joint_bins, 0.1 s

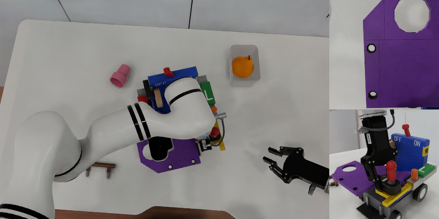R joints -11 91 -87 -75 -70 -74 80, 285 -243 144, 46 74 -50, 85 -53 0, 22. L joints -84 -112 126 56 111 77 10, 334 -79 138, 6 -20 -98, 98 22 1, 34. Camera 160 18 920, 30 1 -95, 2 -100 0

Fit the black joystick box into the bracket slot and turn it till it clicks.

128 128 128 128 128 128 128 96 129 128 129 132 131 128 117 0
